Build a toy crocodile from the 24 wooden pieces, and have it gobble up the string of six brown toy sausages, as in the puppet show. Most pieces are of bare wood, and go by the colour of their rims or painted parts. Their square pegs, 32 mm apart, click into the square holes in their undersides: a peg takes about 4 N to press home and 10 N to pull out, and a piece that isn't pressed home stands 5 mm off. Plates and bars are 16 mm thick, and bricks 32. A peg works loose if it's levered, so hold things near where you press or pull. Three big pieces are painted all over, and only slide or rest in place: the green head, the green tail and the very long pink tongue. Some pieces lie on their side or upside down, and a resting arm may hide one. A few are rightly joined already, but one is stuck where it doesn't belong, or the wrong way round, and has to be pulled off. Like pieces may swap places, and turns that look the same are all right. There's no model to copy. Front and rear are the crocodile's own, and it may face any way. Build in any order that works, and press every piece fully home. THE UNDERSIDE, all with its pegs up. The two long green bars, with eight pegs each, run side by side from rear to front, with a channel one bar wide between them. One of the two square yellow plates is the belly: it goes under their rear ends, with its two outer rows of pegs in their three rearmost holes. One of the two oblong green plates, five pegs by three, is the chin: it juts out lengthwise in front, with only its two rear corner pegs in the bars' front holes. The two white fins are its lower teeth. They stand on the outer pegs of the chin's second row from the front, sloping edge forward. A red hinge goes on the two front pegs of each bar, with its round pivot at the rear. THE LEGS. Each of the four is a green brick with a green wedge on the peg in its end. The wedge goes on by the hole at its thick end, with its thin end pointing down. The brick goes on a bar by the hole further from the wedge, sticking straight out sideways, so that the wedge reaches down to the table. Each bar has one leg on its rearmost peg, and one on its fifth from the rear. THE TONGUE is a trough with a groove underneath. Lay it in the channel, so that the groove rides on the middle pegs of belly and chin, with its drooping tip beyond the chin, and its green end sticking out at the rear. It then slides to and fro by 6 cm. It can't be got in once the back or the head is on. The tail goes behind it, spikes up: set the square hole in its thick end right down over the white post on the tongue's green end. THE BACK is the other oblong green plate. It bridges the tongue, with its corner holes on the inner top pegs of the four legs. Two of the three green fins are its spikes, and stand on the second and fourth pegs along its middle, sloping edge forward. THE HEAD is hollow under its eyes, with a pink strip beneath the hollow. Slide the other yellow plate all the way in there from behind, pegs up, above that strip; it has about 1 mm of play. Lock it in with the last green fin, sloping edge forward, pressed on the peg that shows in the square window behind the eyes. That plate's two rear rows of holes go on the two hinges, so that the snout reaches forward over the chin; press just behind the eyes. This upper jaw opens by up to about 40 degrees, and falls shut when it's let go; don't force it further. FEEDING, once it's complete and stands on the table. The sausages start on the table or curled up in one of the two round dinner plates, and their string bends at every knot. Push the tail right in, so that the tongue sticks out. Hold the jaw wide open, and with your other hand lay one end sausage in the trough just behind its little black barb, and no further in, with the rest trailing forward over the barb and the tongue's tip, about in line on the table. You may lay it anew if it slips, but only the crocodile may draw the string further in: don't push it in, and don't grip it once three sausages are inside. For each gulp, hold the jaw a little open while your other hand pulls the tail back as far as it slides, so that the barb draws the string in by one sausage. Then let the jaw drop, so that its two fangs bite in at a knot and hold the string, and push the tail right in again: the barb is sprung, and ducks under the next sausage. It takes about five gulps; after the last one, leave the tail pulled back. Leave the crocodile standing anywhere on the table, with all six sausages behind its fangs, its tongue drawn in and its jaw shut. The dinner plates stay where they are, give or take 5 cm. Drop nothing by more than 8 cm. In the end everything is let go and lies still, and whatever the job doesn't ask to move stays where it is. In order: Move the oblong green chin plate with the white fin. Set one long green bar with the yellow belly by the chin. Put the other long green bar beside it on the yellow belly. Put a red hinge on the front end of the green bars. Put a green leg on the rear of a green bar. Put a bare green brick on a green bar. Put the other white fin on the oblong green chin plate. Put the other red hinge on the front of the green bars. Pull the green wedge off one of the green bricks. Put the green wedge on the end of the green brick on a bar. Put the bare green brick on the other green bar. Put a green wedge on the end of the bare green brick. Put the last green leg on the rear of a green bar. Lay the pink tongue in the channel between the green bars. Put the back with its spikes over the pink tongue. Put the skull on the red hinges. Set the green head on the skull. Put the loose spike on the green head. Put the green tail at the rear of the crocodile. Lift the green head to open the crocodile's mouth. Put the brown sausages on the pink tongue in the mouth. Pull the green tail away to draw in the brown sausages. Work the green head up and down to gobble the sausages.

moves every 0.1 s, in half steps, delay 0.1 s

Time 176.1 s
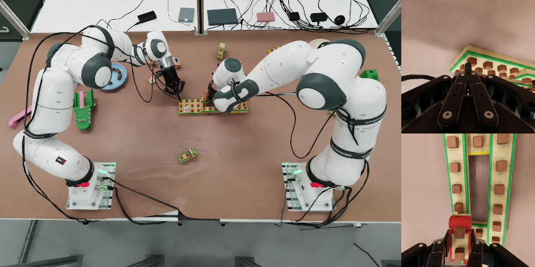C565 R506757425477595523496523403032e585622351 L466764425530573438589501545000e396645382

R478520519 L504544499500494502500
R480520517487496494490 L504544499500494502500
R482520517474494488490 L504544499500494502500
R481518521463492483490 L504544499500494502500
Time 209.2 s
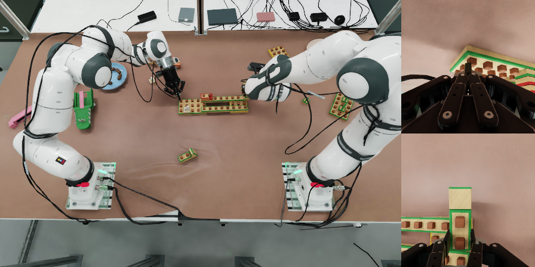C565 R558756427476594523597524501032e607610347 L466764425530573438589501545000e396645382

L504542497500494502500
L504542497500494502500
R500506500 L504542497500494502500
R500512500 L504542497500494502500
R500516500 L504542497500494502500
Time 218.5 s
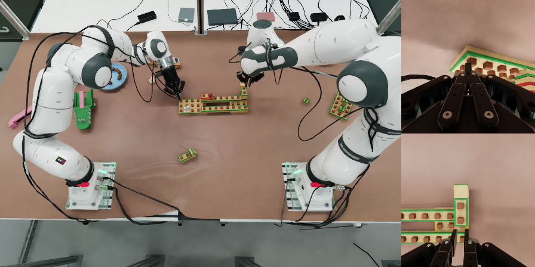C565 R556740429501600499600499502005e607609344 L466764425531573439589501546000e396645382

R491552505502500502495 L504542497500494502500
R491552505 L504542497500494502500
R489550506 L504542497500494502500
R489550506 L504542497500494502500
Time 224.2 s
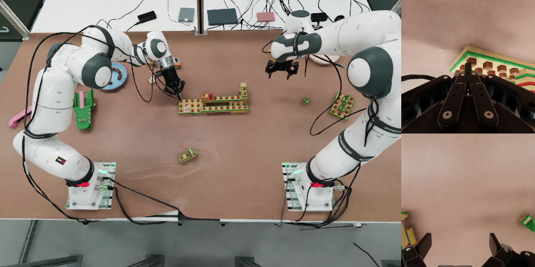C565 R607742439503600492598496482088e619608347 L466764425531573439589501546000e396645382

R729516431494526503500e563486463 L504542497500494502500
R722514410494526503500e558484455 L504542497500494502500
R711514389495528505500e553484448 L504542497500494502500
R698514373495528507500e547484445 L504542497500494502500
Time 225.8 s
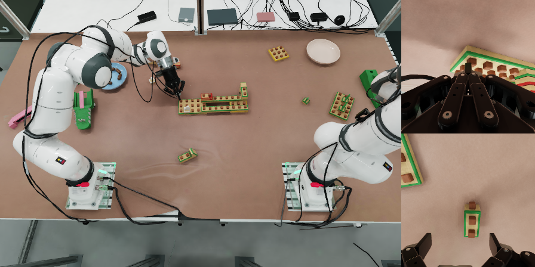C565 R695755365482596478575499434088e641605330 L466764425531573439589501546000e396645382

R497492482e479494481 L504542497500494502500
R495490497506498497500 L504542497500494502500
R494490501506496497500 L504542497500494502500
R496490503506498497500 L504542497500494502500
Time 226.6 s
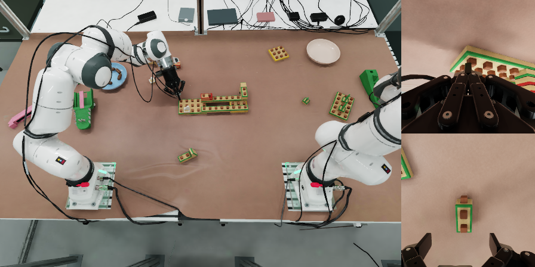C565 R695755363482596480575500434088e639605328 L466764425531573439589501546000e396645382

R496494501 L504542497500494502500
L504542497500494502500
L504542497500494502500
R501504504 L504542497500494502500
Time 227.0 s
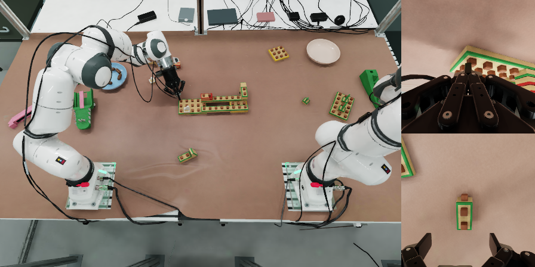C565 R694754362483597480575500434088e637604327 L466764425531573439589501546000e396645382

R501504504 L504542497500494502500
R501504504 L504542497500494502500
R501504504 L504542497500494502500
R501504504 L504542497500494502500
R501504504 L504542497500494502500
R501504504 L504542497500494502500
R501504504 L504542497500494502500
R501504504 L504542497500494502500
R502504502 L504542497500494502500
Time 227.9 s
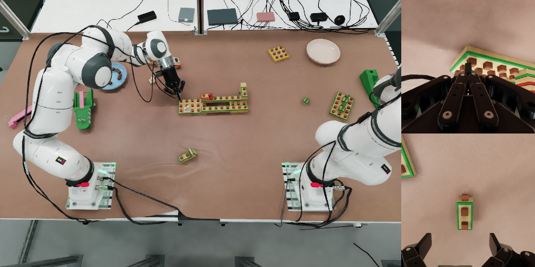C565 R694754363483597481575500434088e637604327 L466764425531573439589501546000e396645382

R502504502 L504542497500494502500
R502504502 L504542497500494502500
R502502502 L504542497500494502500
R502500502 L504542497500494502500
R502500502 L504542497500494502500
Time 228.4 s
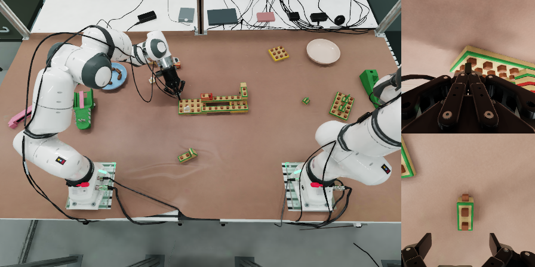C565 R694754363483597481575500434088e638604327 L466764425531573439589501546000e396645382

L504542497500494502500
L504542497500494502500
L504542497500494502500
L504542497500494502500
R499522494500500500470 L504542497500494502500
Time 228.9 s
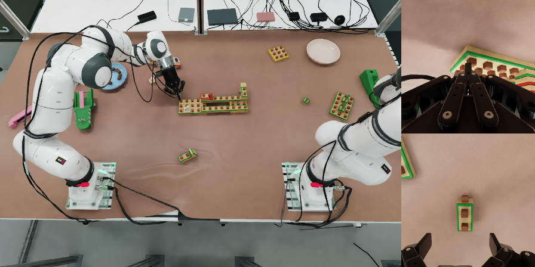C565 R694754363483597481575500434088e639605328 L466764425531573439589501546000e396645382

R500544488500500500470 L504542497500494502500
R495564482500500500471 L504542497500494502500
R491576477498500500487 L504542497500494502500
R489570477 L504542497500494502500
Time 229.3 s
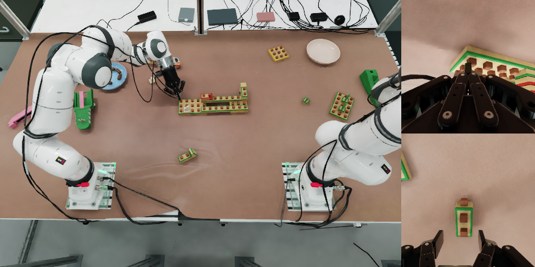C565 R694761362483597481575501434058e643606331 L466764425531573439589501546000e396645382

R489558479 L504542497500494502500
R494534483 L504542497500494502500
R498516486 L504542497500494502500
R500502488 L504542497500494502500
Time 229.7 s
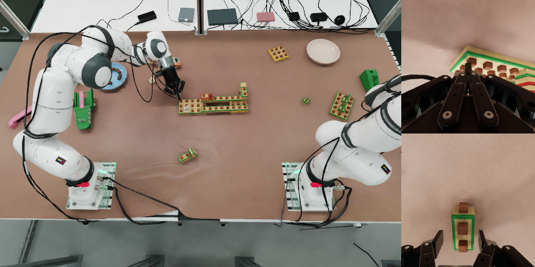C565 R693768361481596481575501434058e648608335 L466764425531573439589501546000e396645382

R503496490 L504542497500494502500
R503496490 L504542497500494502500
R503496490 L504542497500494502500
R500496488500500498460 L504542497500494502500
R500496488500500498460 L504542497500494502500
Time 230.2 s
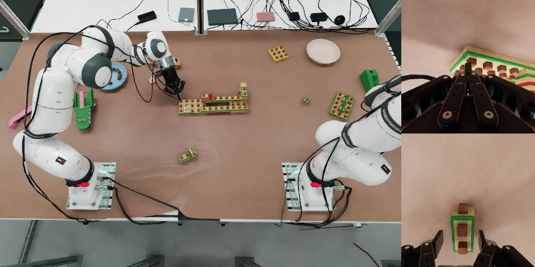C565 R693769361482596481575501433056e649608335 L466764425531573439589501546000e396645382

R499496490500498498460 L504542497500494502500
R499494492500498498460 L504542497500494502500
R497494494500498498468 L504542497500494502500
R497494496500500498468 L504542497500494502500
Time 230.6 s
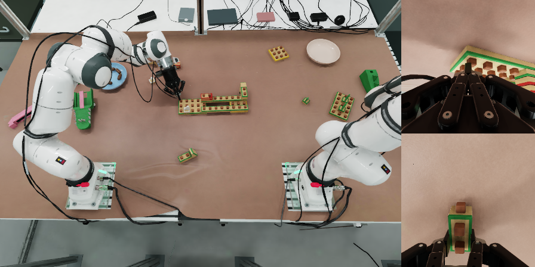C565 R693769360482596481575501434032e648608335 L466764425531573439589501546000e396645382

R498494498500500498468 L504542497500494502500
R500494502 L504542497500494502500
R500496502 L504542497500494502500
L504542497500494502500
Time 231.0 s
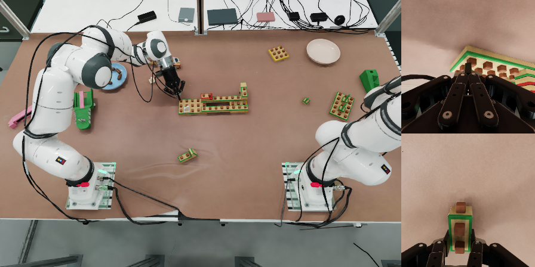C565 R693768359483597481575500434032e648608334 L466764425531573439589501546000e396645382

L504542497500494502500
R500488502 L504542497500494502500
R500476502 L504542497500494502500
R500436502 L504542497500494502500
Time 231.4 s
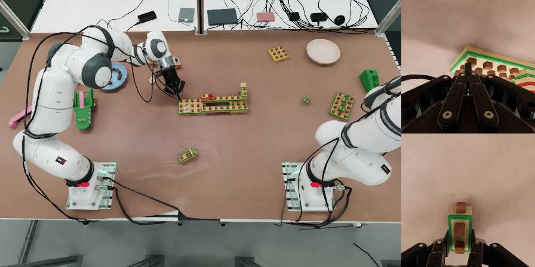C565 R693767360484597481575500434032e645607333 L466764425531573439589501546000e396645382

R496398499 L504542497500494502500
R496366499 L504542497500494502500
R498348502 L504542497500494502500
R499384504 L504542497500494502500
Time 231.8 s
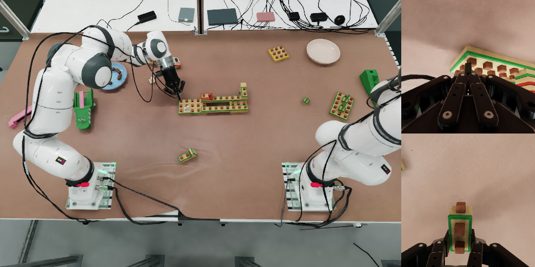C565 R693753359483597480575499433032e637604326 L466764425531573439589501546000e396645382

R497430507 L504542497500494502500
R495472505 L504542497500494502500
R492500503499498506490 L504542497500494502500
R490508503497498507490 L504542497500494502500
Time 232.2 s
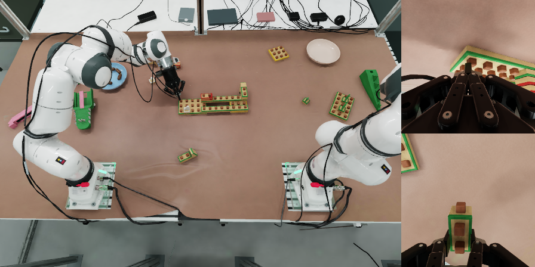C565 R694743359486597482574498433032e627603319 L466764425531573439589501546000e396645382

R493506505497498507490 L504542497500494502500
R497504507499498506490 L504542497500494502500
R499504510 L504542497500494502500
R502504512 L504542497500494502500
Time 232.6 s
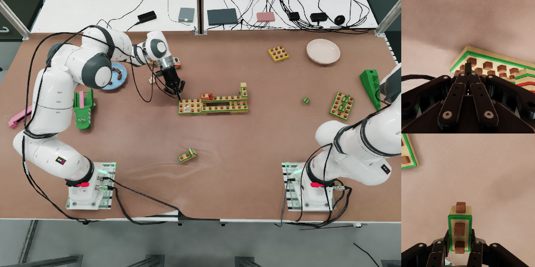C565 R693744358484597481574499433032e627603319 L466764425531573439589501546000e396645382

R502502512 L504542497500494502500
R501500510 L504542497500494502500
R499500508 L504542497500494502500
R497498507 L504542497500494502500
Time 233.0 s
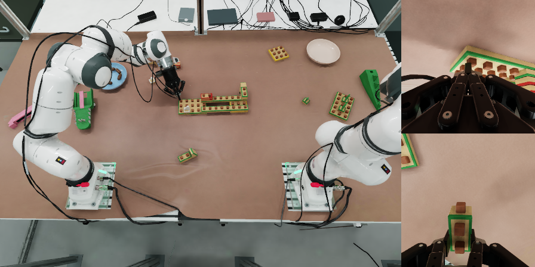C565 R693744359483596480575499434032e629603320 L466764425531573439589501546000e396645382

R497498505 L504542497500494502500
R496498503 L504542497500494502500
L504542497500494502500
L504542497500494502500
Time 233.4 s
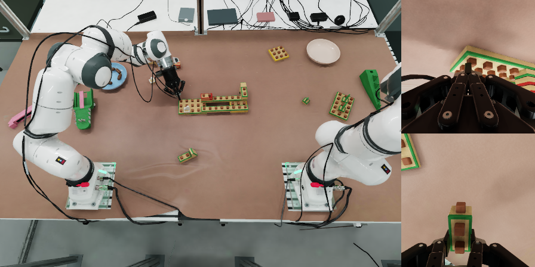C565 R693744360483596480575500434032e629603320 L466764425531573439589501546000e396645382

L504542497500494502500
L504542497500494502500
R497498507e498500498 L504542497500494502500
R495498525502496498490e500500502 L504542497500494502500
R488498554504492497490e505500507 L504542497500494502500
R479498592505488495490e512502516 L504542497500494502500
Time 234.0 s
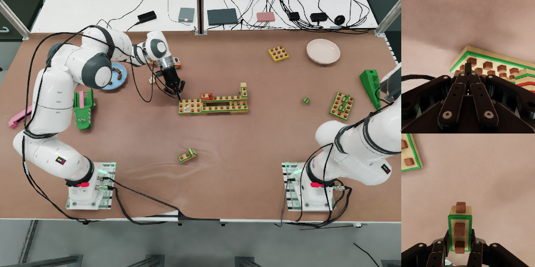C565 R692744362483597481576501435032e629603321 L466764425531573439589501546000e396645382

R468498628507484493490e518502526 L504542497500494502500
R450502661509480493490e524504539 L504542497500494502500
R429506686509478493490e526506553 L504542497500494502500
R402510704511476492490e526508567 L504542497500494502500
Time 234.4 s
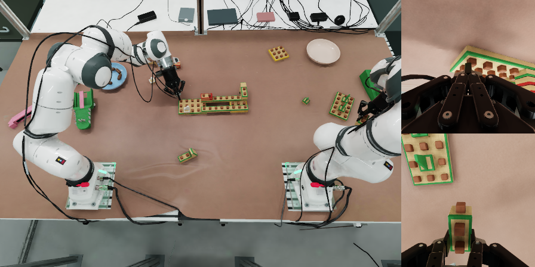C565 R684742383486598484583503445032e630603324 L466764425531573439589501546000e396645382

R369512713513476494490e519510578 L504542497500494502500
R335512715514474496490e510512583 L504542497500494502500
R299512706516472498490e496516587 L504542497500494502500
R357512642510482499490e497512567 L504542497500494502500
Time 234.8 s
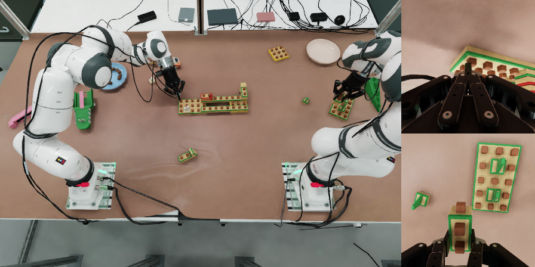C565 R659741415490599489591505460032e630604332 L466764425531573439589501546000e396645382

R333512631512482500490e489514566 L504542497500494502500
R301510621512482502490e477516566 L504542497500494502500
R245508621515478506490e461520568 L504542497500494502500
R298508587511484505490e465516555 L504542497500494502500
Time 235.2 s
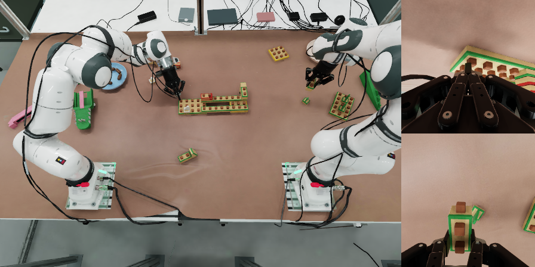C565 R627741433489599494596509473032e627606340 L466764425531573439589501546000e396645382

R274510571511482505490e451518553 L504542497500494502500
R255510551511482507490e441520551 L504542497500494502500
R224508531511480508490e428524547 L504542497500494502500
R299510521509486505490e445520536 L504542497500494502500
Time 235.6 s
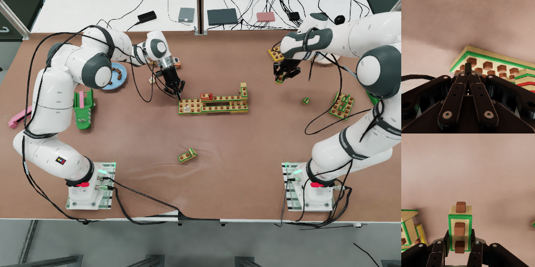C565 R587741439484599496598515487032e620608346 L466764425531573439589501546000e396645382

R300510502507488505490e442520531 L504542497500494502500
R307510489507488507490e441520527 L504542497500494502500
R292508473507488509490e434522519 L504542497500494502500
R292508459505488509490e433522514 L504542497500494502500
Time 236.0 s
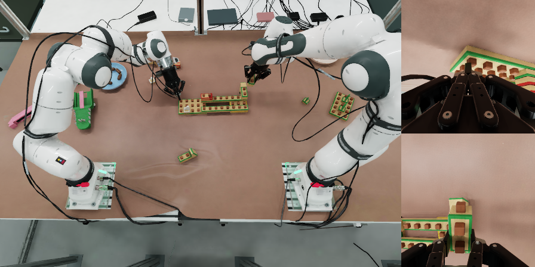C565 R553741435480598496598520498032e610610348 L466764425531573439589501546000e396645382

R315510452505490507490e439520511 L504542497500494502500
R361510463505494505490e451518509 L504542497500494502500
R415510486e467514509 L504542497500494502500
R465510507e481510509 L504542497500494502500
